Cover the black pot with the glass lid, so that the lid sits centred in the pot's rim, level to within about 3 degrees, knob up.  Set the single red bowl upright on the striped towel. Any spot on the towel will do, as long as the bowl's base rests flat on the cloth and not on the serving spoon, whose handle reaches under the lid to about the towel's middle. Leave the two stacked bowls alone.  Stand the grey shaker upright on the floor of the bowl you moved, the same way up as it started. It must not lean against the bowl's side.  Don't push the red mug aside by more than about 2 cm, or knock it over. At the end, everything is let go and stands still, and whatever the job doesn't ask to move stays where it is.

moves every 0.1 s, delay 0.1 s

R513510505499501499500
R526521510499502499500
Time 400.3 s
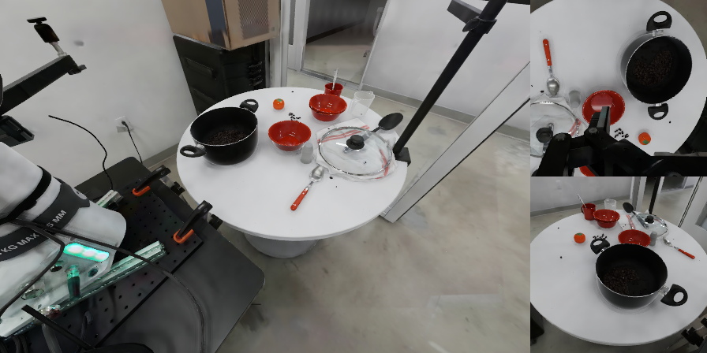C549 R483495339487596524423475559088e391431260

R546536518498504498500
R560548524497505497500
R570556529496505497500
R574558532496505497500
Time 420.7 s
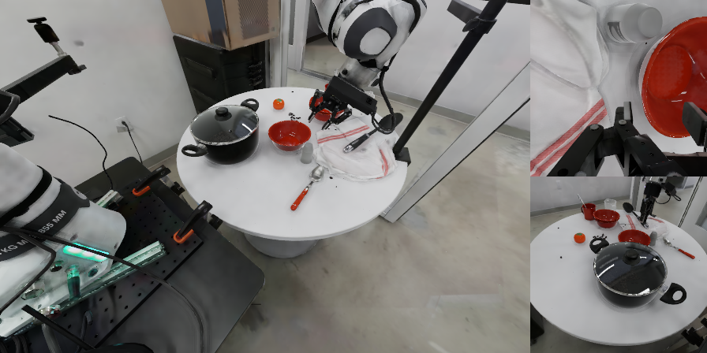C549 R541597389461591512414459531049e471483331

R486541504501499498493
R489534504
R493526504501499497500
R496520503501499497500
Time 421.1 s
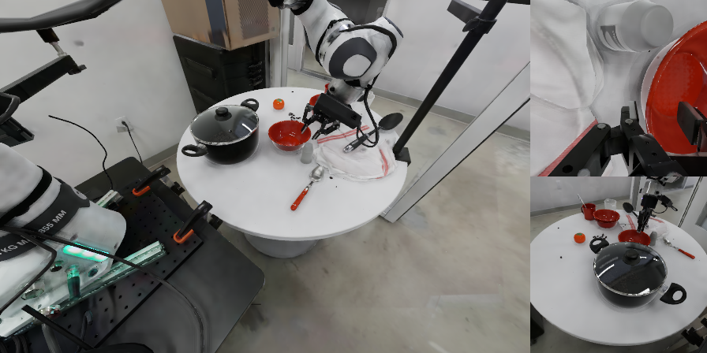C549 R536607390461591512414459532042e471486333

R499513502502499497500
R500509502502499497500
R501506501502499497500
R502505501501498498500
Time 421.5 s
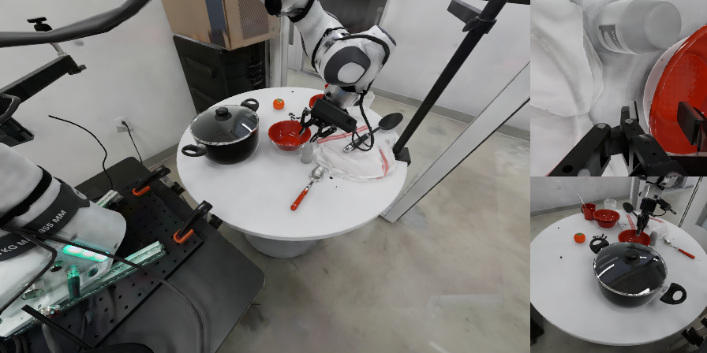C549 R535610390461591512414459532042e471487334

R501504501501498498500
R501504501501498498500
R501504501501498498500
R501504500
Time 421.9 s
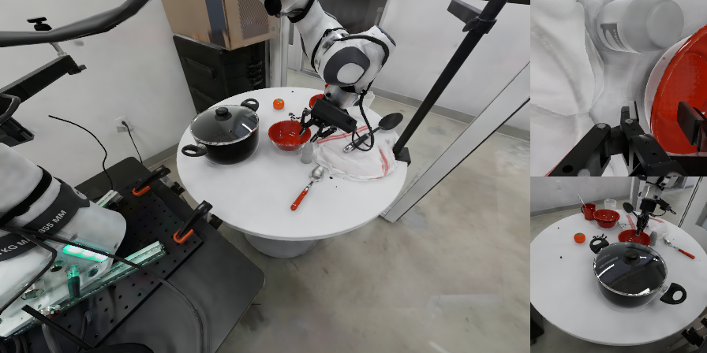C549 R536610391462592512414460531042e471487334

R500503500
hold
hold
hold
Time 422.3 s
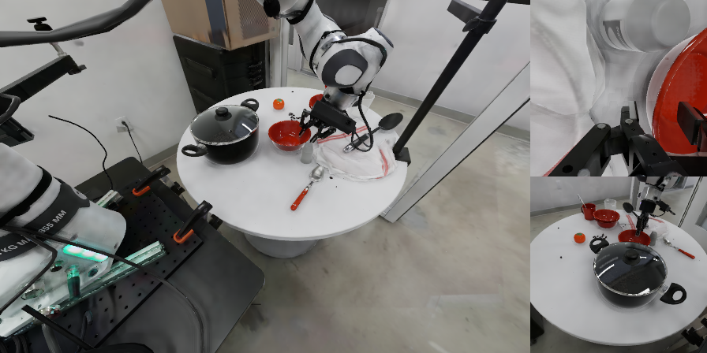C549 R535611391462592513413460530042e470487334

hold
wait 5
R500499500500500500460
R500499500500500500460
R500499500500500500460
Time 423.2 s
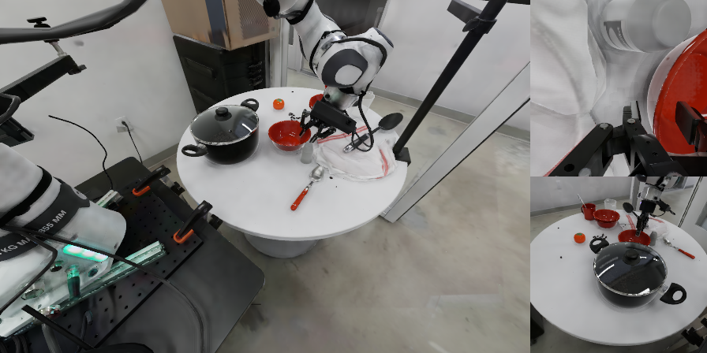C549 R536611391463592512413461530029e470487334

R500499500500500500470
R500499500500500500480
R500499500500500500490
R500499500500500500495
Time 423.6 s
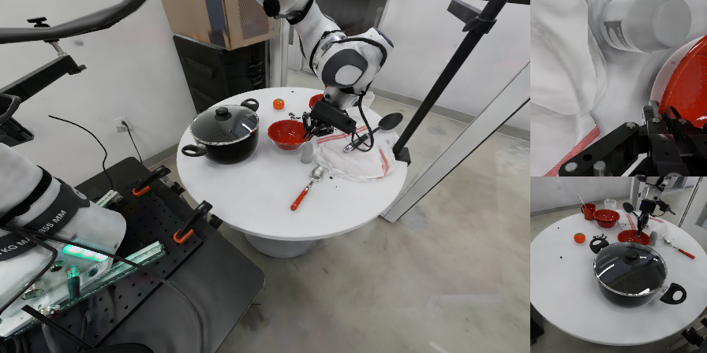C549 R536611391463592512413461530004e470487334

R500499500500500500495
R500499500500500500495
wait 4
R499490503500502500495
R498481506
R500469508500516500495
R502459508500528500495
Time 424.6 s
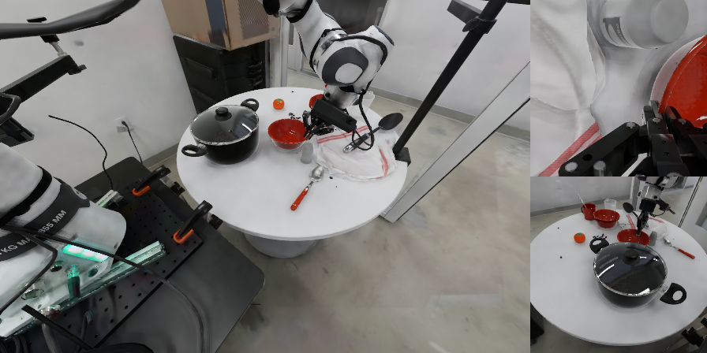C549 R536608393464592514414461532004e470485334

R510460500499538501495
R517464490499542501495
R523475481499544502495
R527484477499545502495
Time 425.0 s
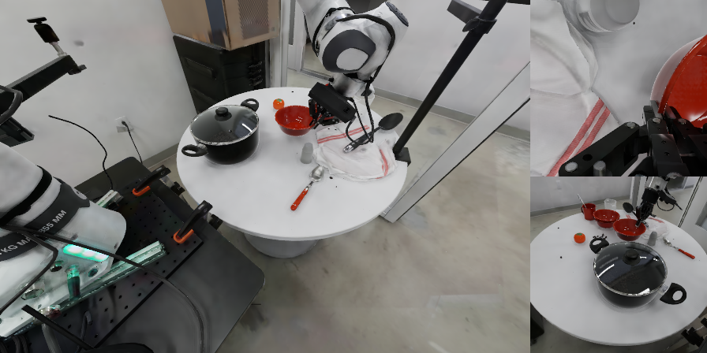C549 R543598393472592527431462561004e468477332

R528492475499546502495
R529495476500546502495
R530498477500545503495
R530499478500545503495
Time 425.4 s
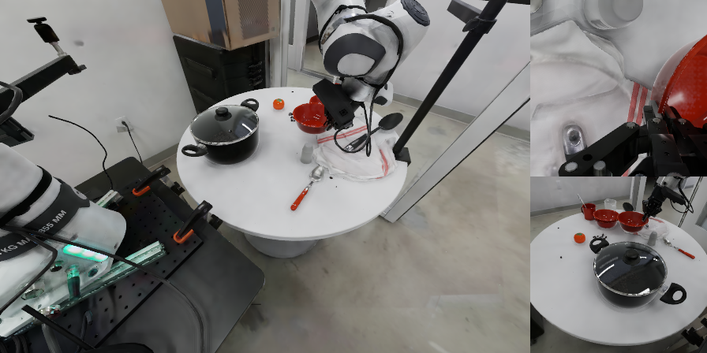C549 R554597386487592536464462585004e468473330

R526505482500537503495
R522512485500530502495
R512511492501519502495
R506509497501511502495
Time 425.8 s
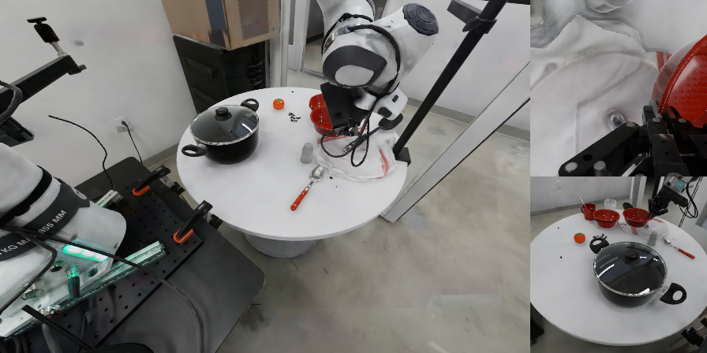C549 R562598380498592539493461592004e468473329

R502507501500506502495
R501504503500504501495
R501504504500503501495
R501504504
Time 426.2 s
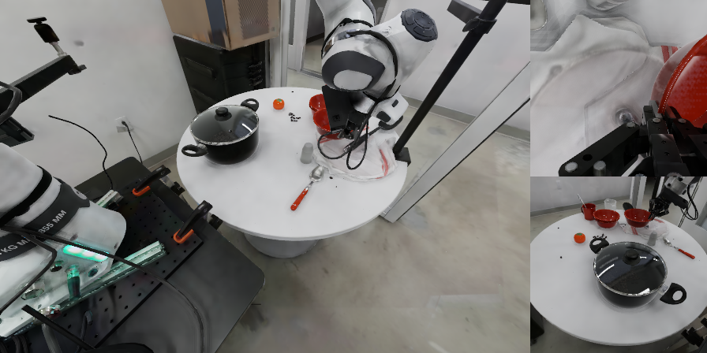C549 R562599379499592539497461592004e468473329

R500504504
R501503504
R501502503
R502501502
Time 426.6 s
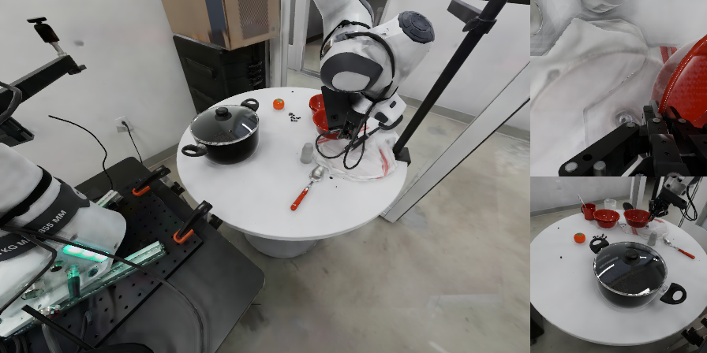C549 R562600380499592539499461592004e468474329

R503500500
R503500500
R502500499
hold
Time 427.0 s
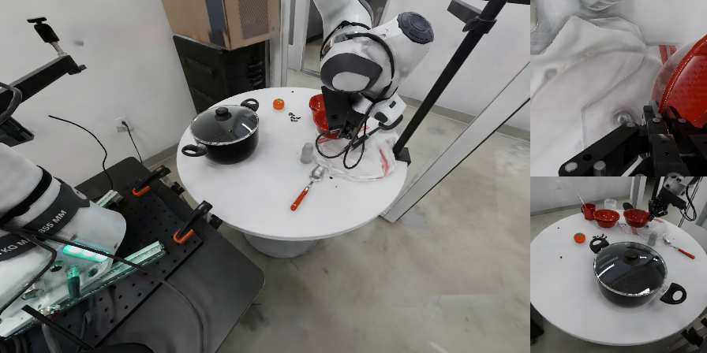C549 R563600380500592539499461592004e469474329

hold
hold
hold
hold
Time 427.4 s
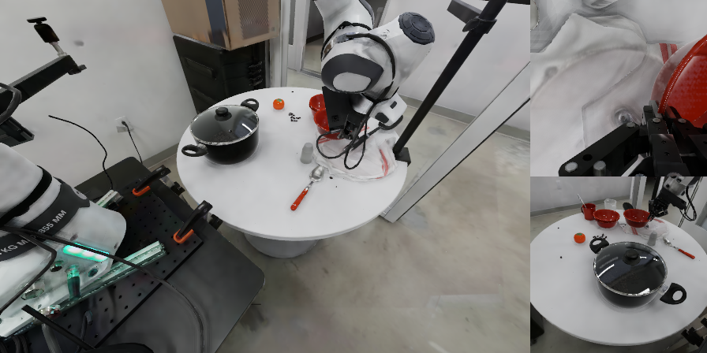C549 R563600380499592539498461592004e469474329

R498509497499500500495
R497518495498500499495
R497524495
R499527496
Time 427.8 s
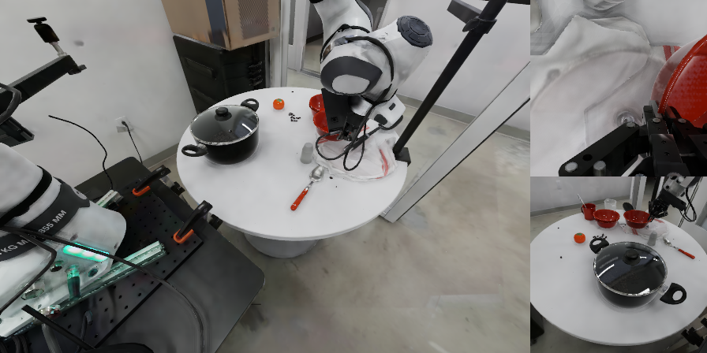C549 R562603379499593538499462593004e469476329

R500523498
R502518499
R503512500
R504509501
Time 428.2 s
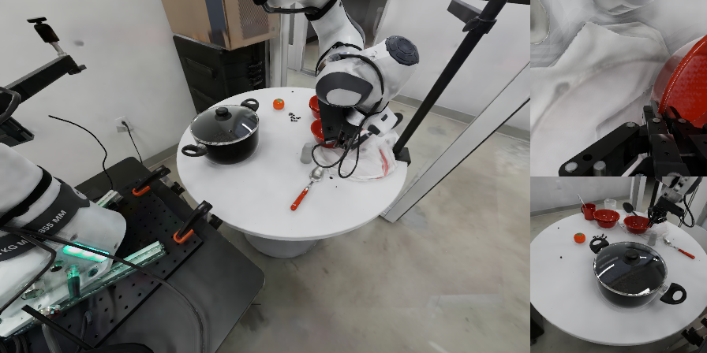C549 R561610379499593536499464593004e470479330

R504505501
R503505500
R501505500
R501504499
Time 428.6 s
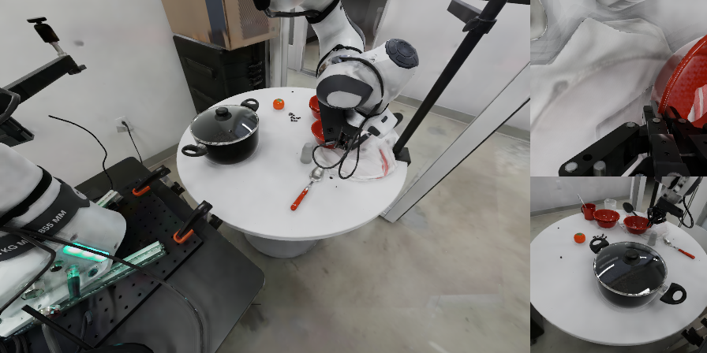C549 R562610379499593537499463593004e471480330

R500504499
R500504499
R499504499
R499504499
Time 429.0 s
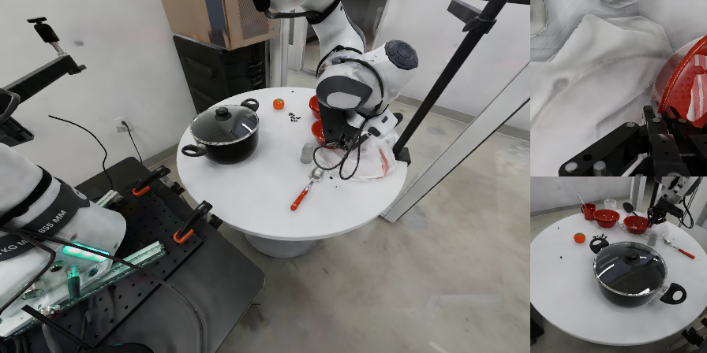C549 R562610379500593537498463593004e471480330

R499503499
R499503499
R499503499
R499503499
R499503499
R499503499
R499502499
R499500499
R499500499499500500523
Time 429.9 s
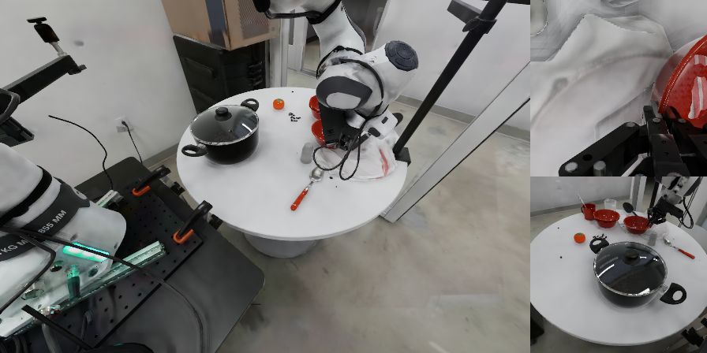C549 R562610379500593538498462593004e471480330

R499500499499500500523
R499500499499500500522
R499497501500500500512
R500493503
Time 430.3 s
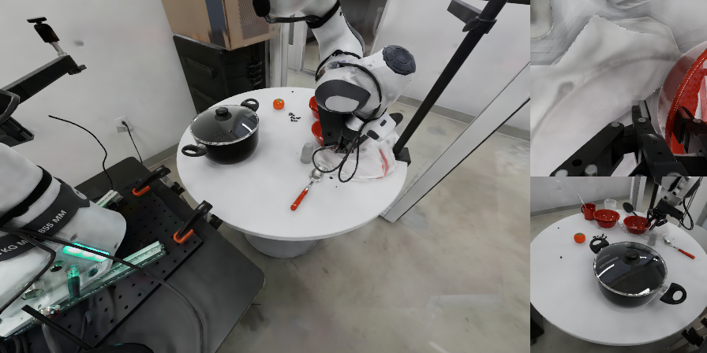C549 R562613378500593537498463593028e471481330

R501491503
R500492503
R499493501
R498495500
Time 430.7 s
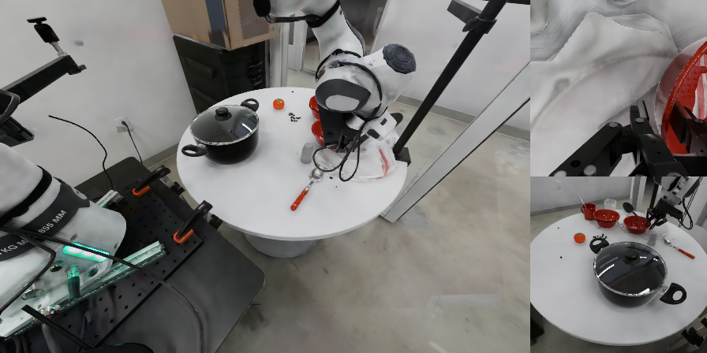C549 R563611379501593537498463593027e471481330

R497496499
R497497498
R496498498
R496485492
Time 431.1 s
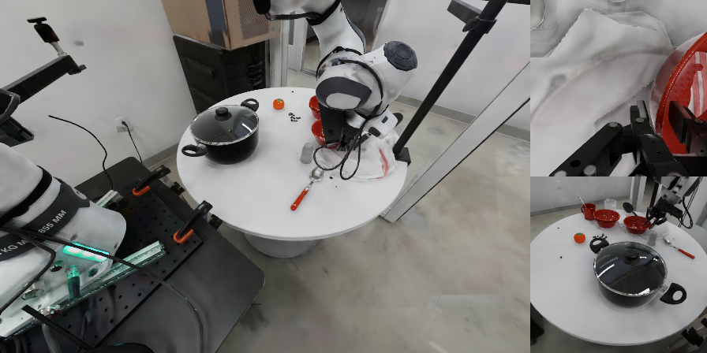C549 R563610379501593537498463593027e471480330

R496471486
R487452480492490499515
R477439476485480497515
R455441482479472496536
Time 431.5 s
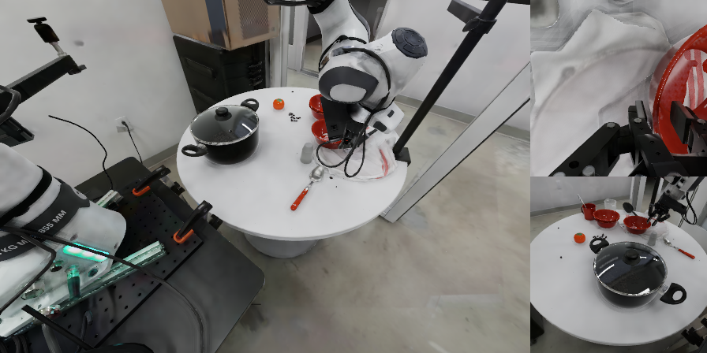C549 R562601375500594533491467594039e467473330

R436449489477469495526
R425466494477469495535
R422479495478470495528
R439498492483478496519
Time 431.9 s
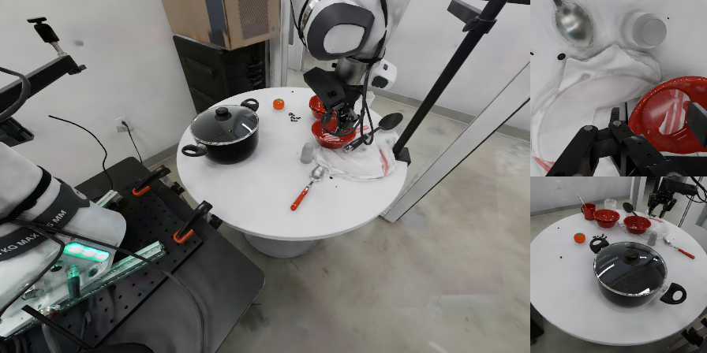C549 R544588375497599511460489591067e455459333

R459512490488485496510
R482514489493492496500
R497510489495496497500
R506503492497498497500
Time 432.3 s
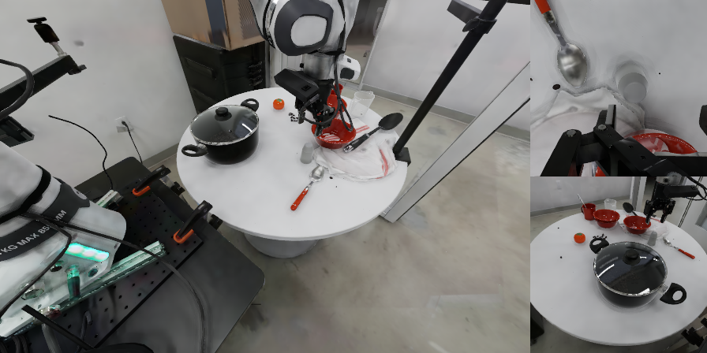C549 R532591374497600502450497586077e447455336

R509499496498498497500
R509499498499498497500
R508499499499498497500
R507499500499499497500
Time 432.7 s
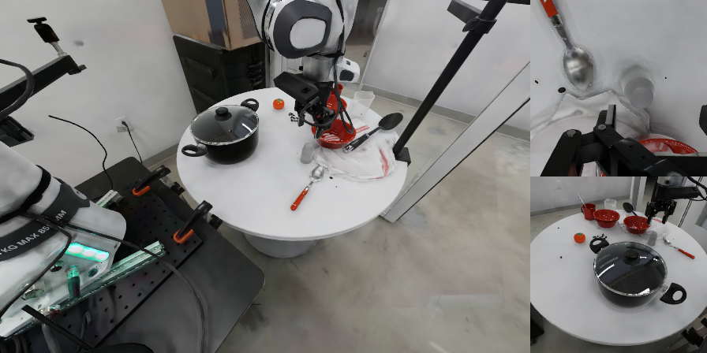C549 R533591373498600501449499586077e447455336

R505500500
R503500500
hold
hold
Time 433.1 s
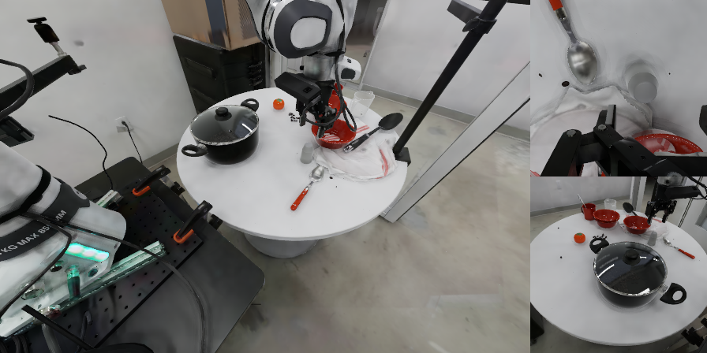C549 R534591372500600500448500585077e447455336

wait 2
R512503507
R525505514
R531519517
R532535517
R523548511499500502495
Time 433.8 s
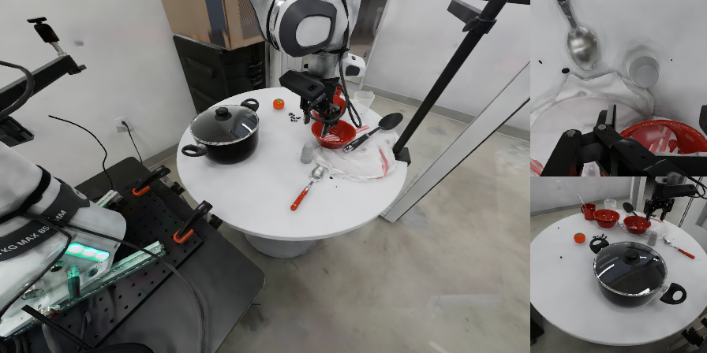C549 R540592375503600500448501585077e450459337

R514555509500501503495
R508549508501501503495
R506539509502501502500
R506529509503501502500
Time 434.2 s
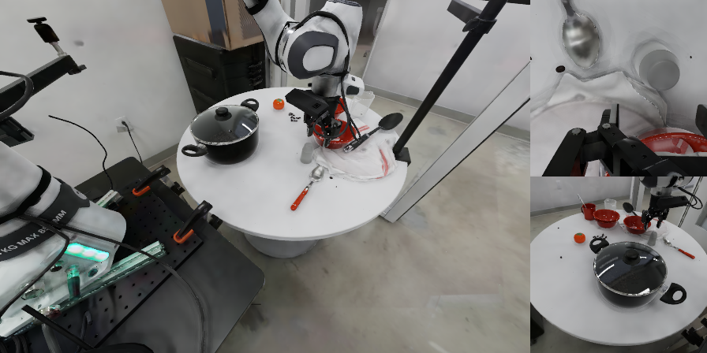C549 R542605375501600497448503585071e454468341

R505523509503501501500
R505516509503501501500
R504511508503501501500
R503508508504501502500
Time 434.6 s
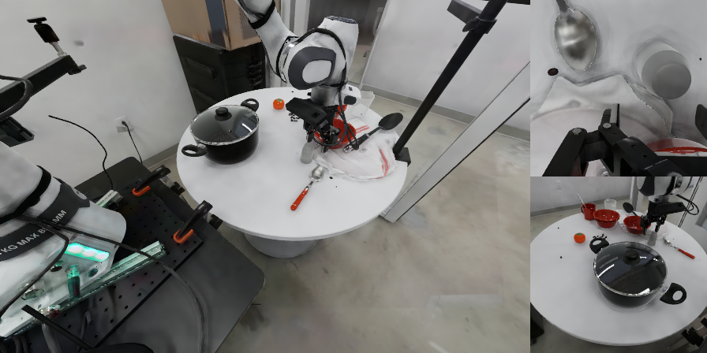C549 R543609376501600497447504585071e456472342

R503506508504502502500
R503505507504502502500
R502505507503501502500
R502505505
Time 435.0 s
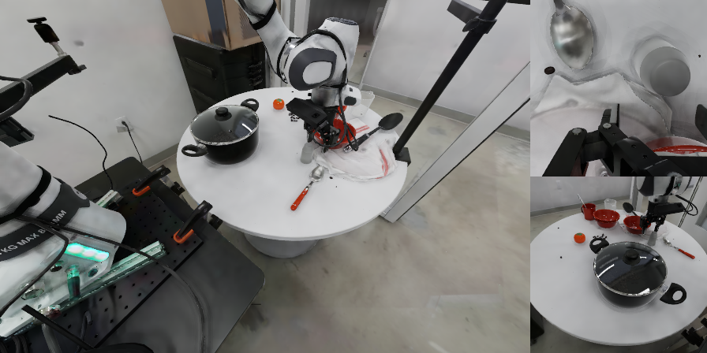C549 R543610377501600499449502586071e457473342

R501504503
R500503502
hold
R498499500
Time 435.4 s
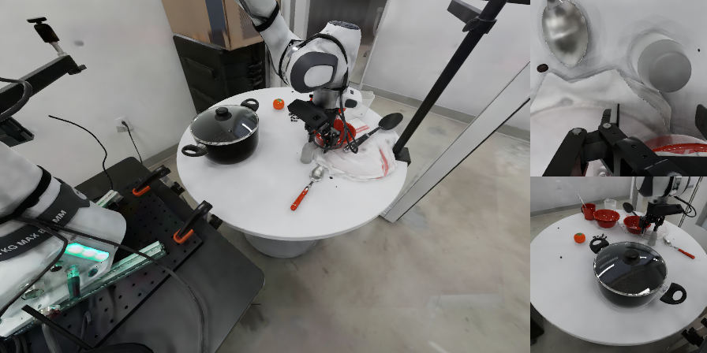C549 R544611378500600500449500586071e458474342

R498498500
R498498499
R498498499
R499499499
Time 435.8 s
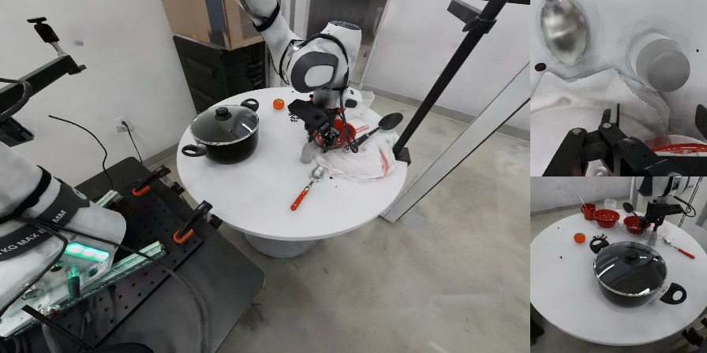C549 R544611378500600500448500586071e458474342

R499499499
R499498499
R499498499
R499498499
R490498493
R481498487
R476498484
R474497484
R476495487
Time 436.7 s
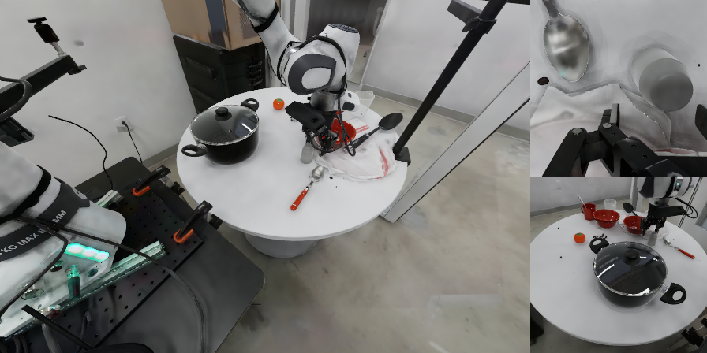C549 R540612374498600499448500586071e457472341

R478494489
R484494493
R489494496
R493495498
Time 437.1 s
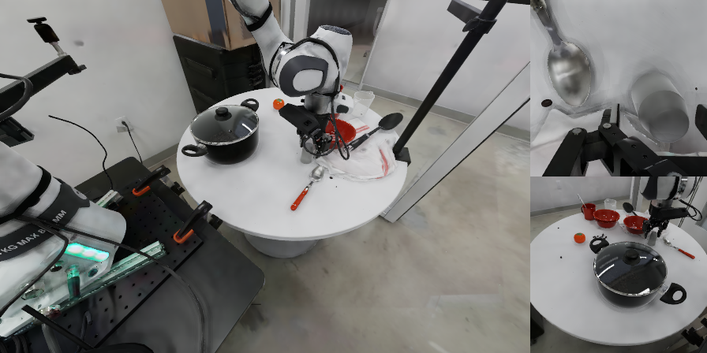C549 R536612372498600499448500586071e455469341

R495496499501500497500
R496497500501500497500
R496497500
R497498500
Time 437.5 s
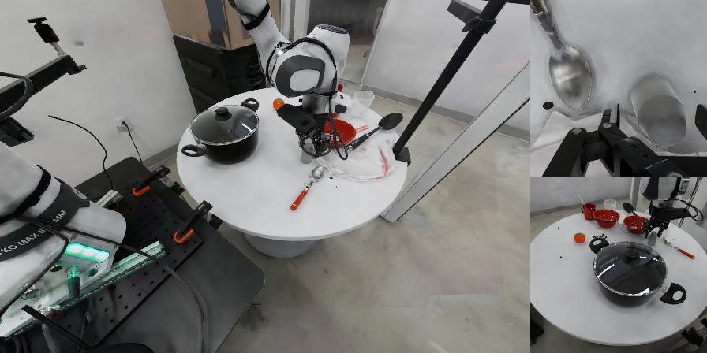C549 R535611372500600499448500586071e455468340

R499498500
hold
hold
hold
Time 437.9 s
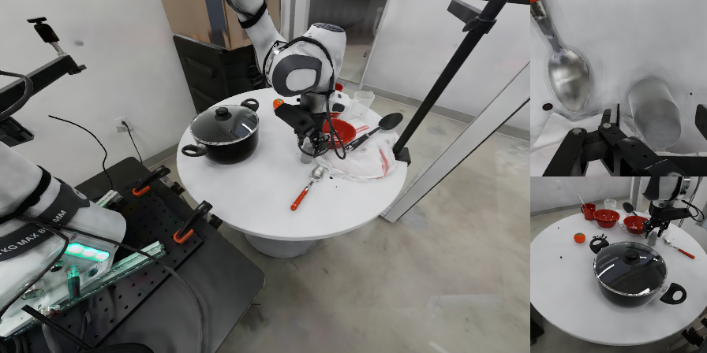C549 R534611372500600500448500586071e454466340

hold
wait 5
R501501500500500500460
R501501500500500500460
R501501500500500500460
